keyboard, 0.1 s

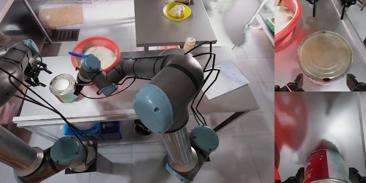R -350 818 493, -48 87 14, -28 0 -96, 87. L -541 803 534, 53 85 -6, -12 1 -99, 87. Camera 944, -1 87 49, 100 1 0

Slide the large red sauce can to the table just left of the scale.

R> a1 r1 L> a1
